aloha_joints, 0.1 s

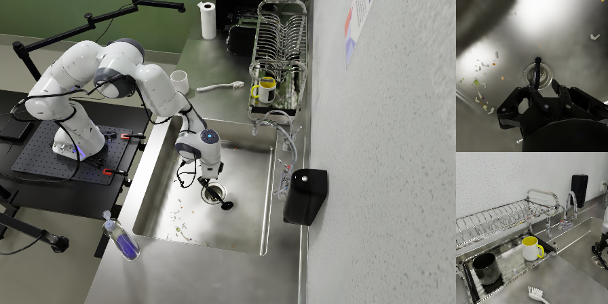R joints -1 50 -2 -114 2 162 31, 560 -26 -81, -3 0 -100, 59 81 -2, 54. Camera 751 -725 1194, -9 56 -82, 99 16 0
[-0.015, 0.875, -0.027, -1.995, 0.030, 2.834, 0.543, 0.62]

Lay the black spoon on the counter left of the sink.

[-0.044, 0.924, -0.021, -1.958, 0.041, 2.870, 0.532, 0.62]
